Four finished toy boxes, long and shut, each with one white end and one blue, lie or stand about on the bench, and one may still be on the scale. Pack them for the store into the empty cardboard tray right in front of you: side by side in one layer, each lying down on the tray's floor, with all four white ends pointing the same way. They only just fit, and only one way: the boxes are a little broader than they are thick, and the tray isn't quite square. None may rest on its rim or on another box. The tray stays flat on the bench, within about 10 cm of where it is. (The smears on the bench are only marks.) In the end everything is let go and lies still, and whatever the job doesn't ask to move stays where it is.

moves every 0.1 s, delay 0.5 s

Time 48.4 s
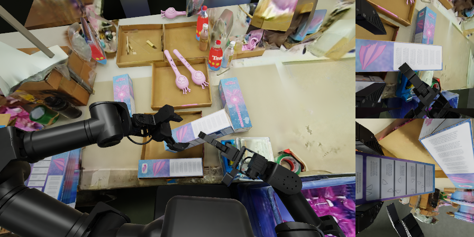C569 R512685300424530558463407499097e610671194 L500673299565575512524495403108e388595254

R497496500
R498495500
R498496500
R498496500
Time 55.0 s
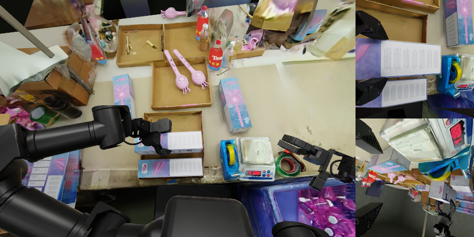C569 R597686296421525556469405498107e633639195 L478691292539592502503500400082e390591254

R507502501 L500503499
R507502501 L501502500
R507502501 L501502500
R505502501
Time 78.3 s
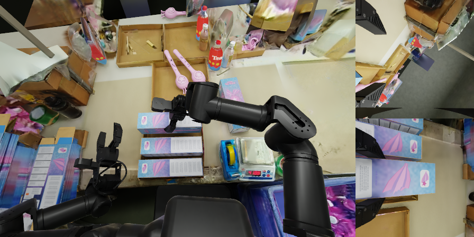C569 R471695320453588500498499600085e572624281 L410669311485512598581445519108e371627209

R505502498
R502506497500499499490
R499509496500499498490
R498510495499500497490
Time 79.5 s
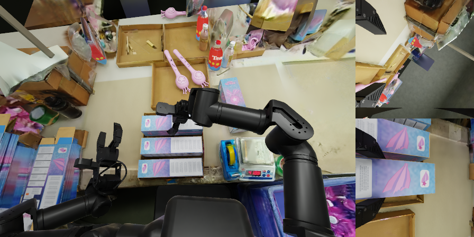C569 R473705319455589500498499600085e573628280 L410669311485512598581445519108e371627209

R498507498
R499507498
R499508498
R499508498
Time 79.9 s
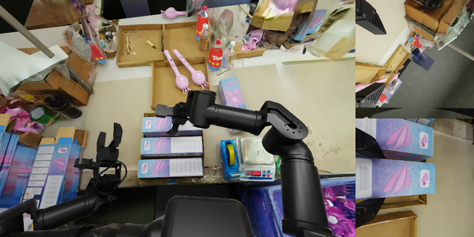C569 R473708319457590500498499600085e571629280 L410669311485512598581445519108e371627209

R499505498
R499502498
R499502498
R499502498
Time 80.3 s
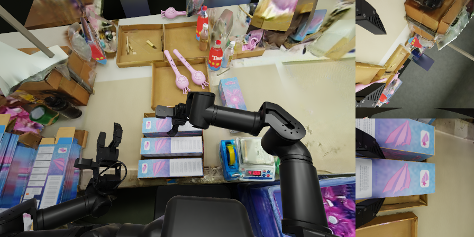C569 R472711319457590500498499600085e570630280 L410669311485512598581445519108e371627209

R499501498
R499501498
hold
R500500499499500499514
R500500499499500499507
R501500499500500499505
R503501501
hold
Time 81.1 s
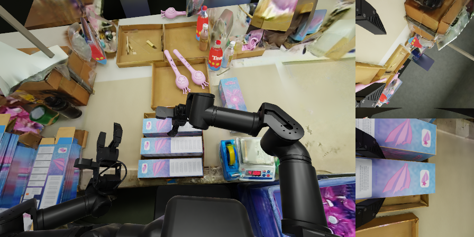C569 R472712319457590500498499600085e570631280 L410669311485512598581445519108e371627209

hold
hold
R501494500
R500488500
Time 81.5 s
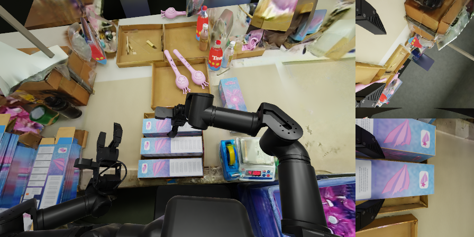C569 R472712318457590499497499600092e569630280 L410669311485512598581445519108e371627209

R499479500
R498474500
R506474503501506503500
R513477504502512504500
R523488505502513505516
R527495504502511505516
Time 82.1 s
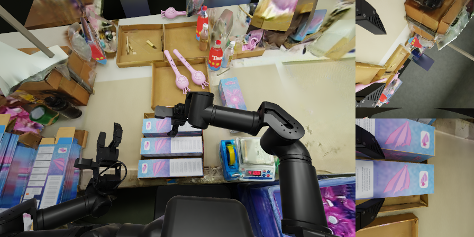C569 R472709318458591499498500600092e570629280 L410669311485512598581445519108e371627209

R533501505502511504513
R531502504502510505506e533523483
R532503504502510505500e532523481
R532504504501510505500
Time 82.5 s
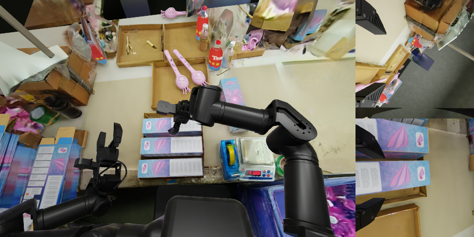C569 R477699320455589508511497599094e578629279 L410669311485512598581445519108e371627209

R532503504501509504500
R532503505502510504500
R531502505502510505500
R532503505502510505500
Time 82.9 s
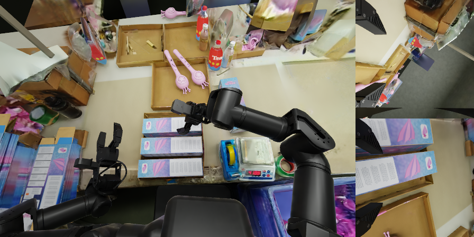C569 R491699323452585519527494596107e591635273 L410669311485512598581445519108e371627209

R533503506502510504500
R533503505502510504500e522512474
R532502505502511504500e520512474
R532503504501512503500
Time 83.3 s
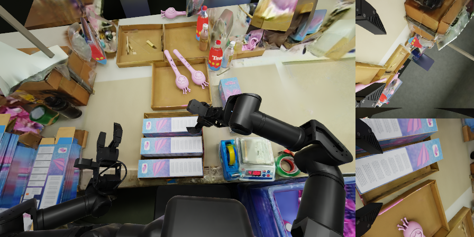C569 R503700325450582527539494592107e602640265 L410669311485512598581445519108e371627209

R532503505500513503500
R533502506501513503500
R533502505501514502500
R533502504500514501500
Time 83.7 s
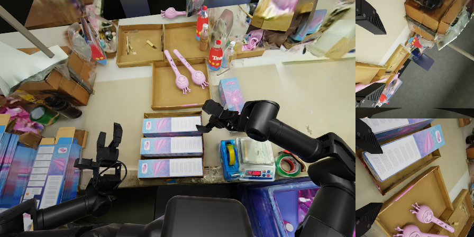C569 R517701328450578537553493585107e612643255 L410669311485512598581445519108e371627209

R532502505500514502500
R533501506500515502500e509504482
R534502505500515501500e507505483
R533502505500515502500
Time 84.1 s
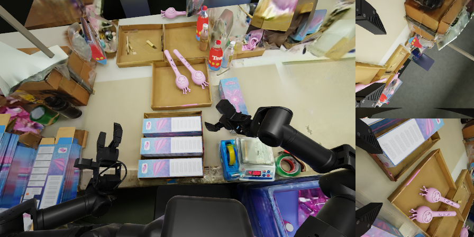C569 R533702331457576549570494571107e620644246 L410669311485512598581445519108e371627209

R533502504500515502500
R532502504500514501500
R520502503500509501500
R517502503500508501500
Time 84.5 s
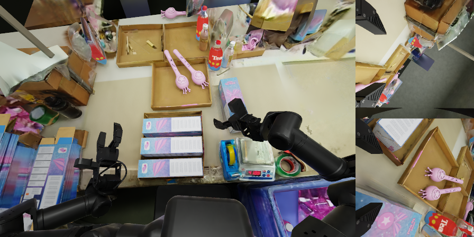C569 R547702334467575557584496554107e624644239 L410669311485512598581445519108e371627209

R519503504500510501500
R518503505500509501500
R513502503500507501500
R511503504500507501500
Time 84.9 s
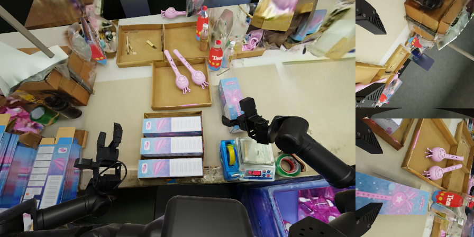C569 R558702336476574563592497538107e627644234 L410669311485512598581445519108e371627209

R508504504500507501500
R506504504500506501500
R504504503501505501500
R505504504501505501500
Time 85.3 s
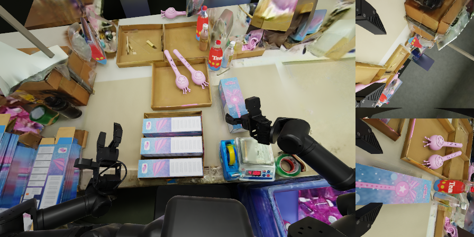C569 R564703337483574565596499527107e627644232 L410669311485512598581445519108e371627209

R504504503500504501500
R504503504500505501500
R502502502500503501500e496508499
hold
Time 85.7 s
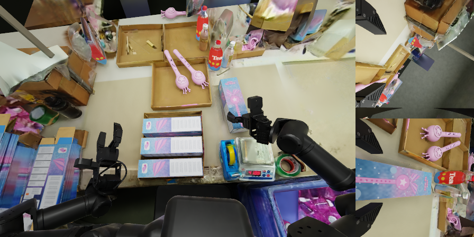C569 R567704339488573567598499519107e627645232 L410669311485512598581445519108e371627209

hold
hold
hold
R499508506 L502500501501503504500
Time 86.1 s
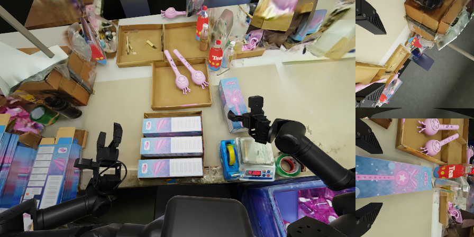C569 R569705340491573568599500513107e626647232 L410669311485512598581445519108e371627209

R497515511 L504500502502506507500
R496519514 L508501504503509511500
R496519517 L514502506504510514500
R497516515 L520502508504511514500
R497514513 L524503510503511514500
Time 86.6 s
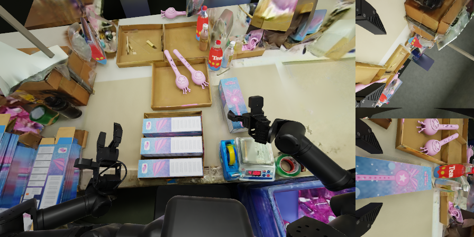C569 R569706341491573568599501513107e625648232 L410669311486512598582445518108e371627209

R498510510 L527501511504511514500
R499508508 L529501512505512514500
R499504505500500499460 L531502512505512515500
R499501502500500499460 L531502512505511515500
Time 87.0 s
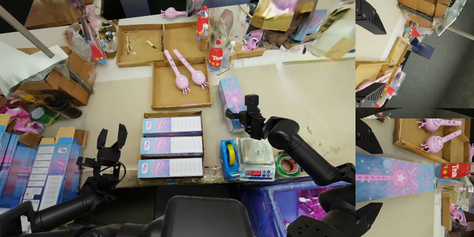C569 R568714347491573568599501513107e620653235 L417670313501505600592461502108e371627208

R499499501501500500462 L531501512504511514500
R501501500500500500470 L531501512504512514500
R500501499500500500470 L531500512505512514500
R500501499500500500470 L531500512505512514500
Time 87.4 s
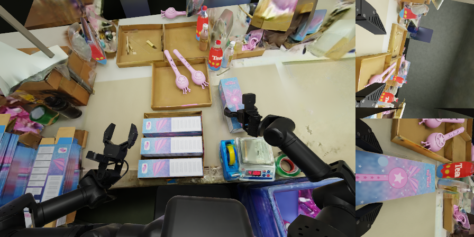C569 R567718350491573567599500513103e618655238 L429671317518501598597482483108e371627214

R500495499 L532500511505512513500
R500489499 L531500511505511513500
R500479500499497501490 L532501510505511514500
R499469504498494504490 L532500510505512514500
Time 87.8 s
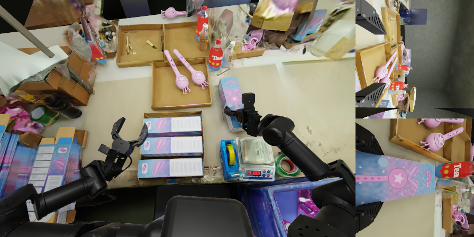C569 R567717351491573568599500513095e618655238 L443672322534501594594503466108e372627220

R500461508498492507490 L532500510505512514500
R502458510498490508490e507482507 L532500510506511514500
R501460509498490508490e505484508 L532500509506512513500
R497462509498490509490 L532500508506512513500
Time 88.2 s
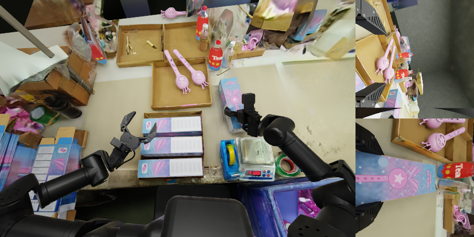C569 R567716348489575565599501515095e619653238 L456674325549504587584524451108e373627227

R491466507497489509490 L531500509506511514500
R488468506497490508490 L533500508506512514500
R482474504497489508490 L533499507506512513500
R478478502496488508490 L533501507506512513500
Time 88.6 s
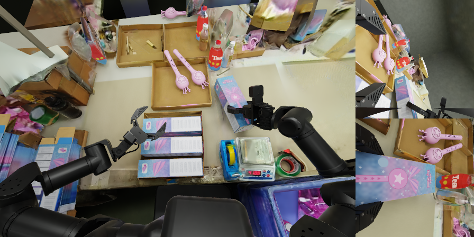C569 R565706348474577557595512528095e621647241 L469675328561509579570541441108e375625234

R476482501495489508490 L533501507506512514500
R474483501495489508490 L533500507506511514500
R471486500495489508490 L533499507506511513500
R470487500495489507490 L533500506506512513500
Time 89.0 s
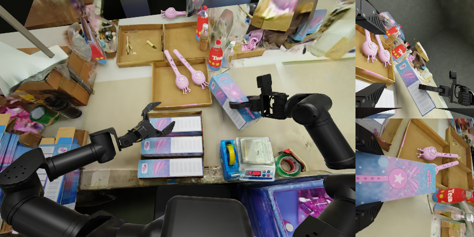C569 R560695348453576544585528544095e620641247 L484677330573518566546559434108e379621245

R470488499496489507490 L532501507506512513500
R472489499497490507490 L529501507506511513500
R482492501498494504490 L518499505504507508500
R483492502498494504490 L515499505504506506500
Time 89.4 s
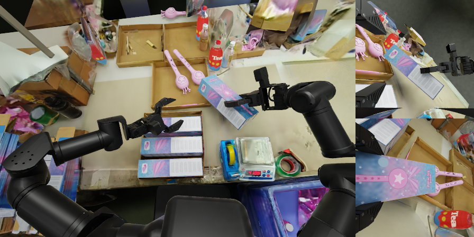C569 R550692346439574527573541554095e615638255 L498678332578529555521571433108e386616257

R482491500498493505490 L515503504504506508500
R481492500499494504490 L516501504503506507500
R486492502499496503490 L512499504503505505500
R490492502499496503490 L509500504503504505500
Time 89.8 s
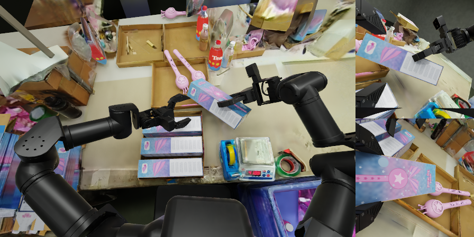C569 R540690344430571513562551559095e610636262 L509679334580538546499577436108e395611266

R492492503500496503490 L508501503502504505500
R493493503500497503490 L507500503502504504500
R493493502500497503490 L506500503502504504500
R493493502500497503490 L506500502502503504500
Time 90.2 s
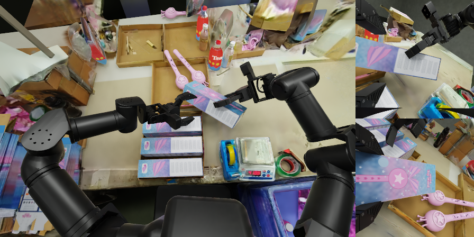C569 R535690342426568504555556562095e606634265 L514680335580545541487579440108e400608270

R493493502500497503490 L507499503502503503500
R494493502500497503490 L506500502502503503500
R495494503 L504500502
R496494503 L502499501
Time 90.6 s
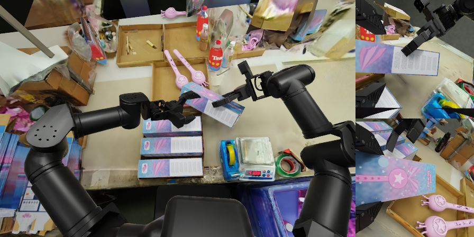C569 R533689342425566499551559563095e603633268 L516681335579549538479579442108e404607272

R497493502
R497493502
R497493502
R497493502
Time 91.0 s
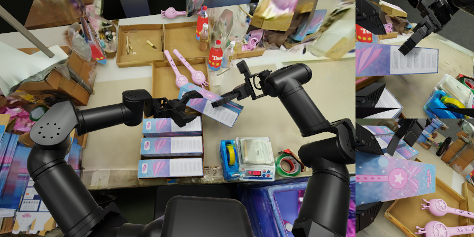C569 R531689342423564495547562563095e601632269 L518682336578551536473579445108e406605274

R497494502
R498495501
R499497501
hold
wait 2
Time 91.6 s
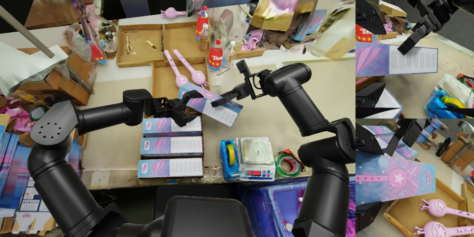C569 R531689342423563496547561564095e601632269 L518682336578551536473579445108e407605274

hold
L506504504500501500500
L511509509501502501500
L513512508
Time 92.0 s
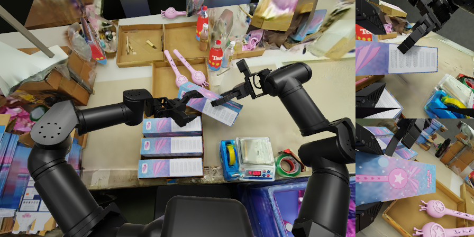C569 R531688343422563496546561564095e601632269 L518682336578551536473579445108e408606275

L513512506
L511510504
L509508504
L505505502499499499460
L502502500500499499460
L499502500500500500461
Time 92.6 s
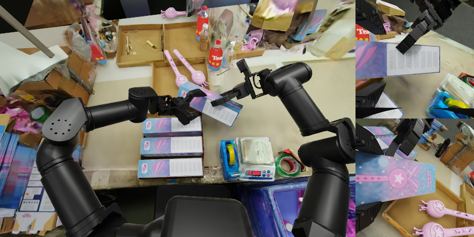C569 R531688343422563496546561564095e601631269 L523684339578552535471580447108e412607277

L500502499499500500476
R499500498 L500501499499500500484
R499500498 L500501499500500500484
L500501499500500500485
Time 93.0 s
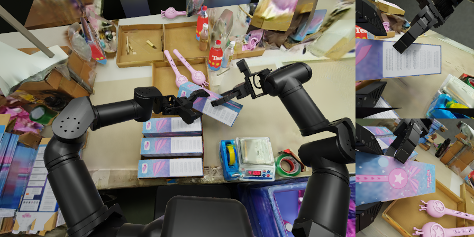C569 R531688343422563496546561564095e601631269 L526686341578552535472580447089e415609279

R499500499500500500514
R499500499500500500513
R499500499500500500510
R501501501500500499506
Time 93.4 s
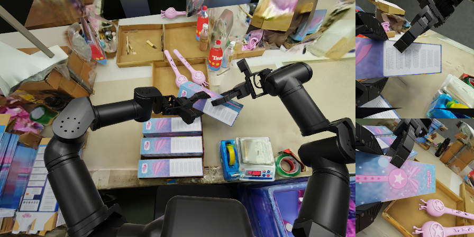C569 R531688343423563496547561564095e601631269 L526687341578552535471580447081e415609279

R502503501
R502503501
R502502500
R502502500
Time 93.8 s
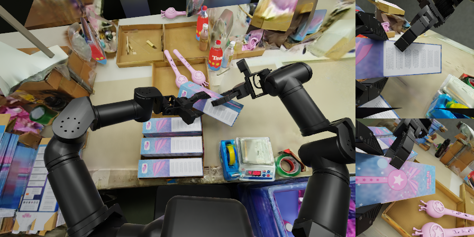C569 R530687343422562496546561564106e601631269 L526687340578552535471580447081e415609279

R507498501
R512493501
R518487502
R521485502
R523484502 L493496499497498501490
R524485502500502500500 L485493497493496502490
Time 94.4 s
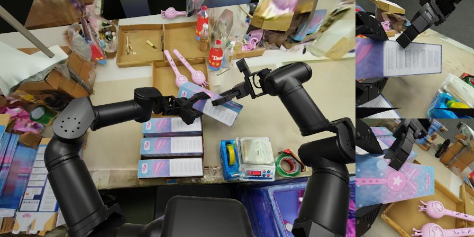C569 R531687343422563496546561565107e601631269 L526687340578552535471579446080e415609279

R527489501500503500500 L476494501490493504490
R529493499500504500500 L470498505487491506490
R530498497500504499500 L469502508486491507490
R529501496500503500500 L470503510487491507490
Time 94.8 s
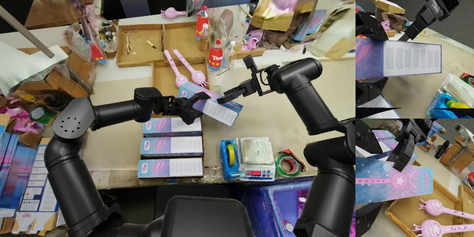C569 R538681343422563495545561565107e604627268 L525687339577553534471578444080e414608279

R529504495500503500500 L468503512487490506490e494497496
R530507495499504499500 L467502513486490506490e495499497
R529507494499504500500 L469500513486490505490
R528507495500503500500 L470500513486490505490
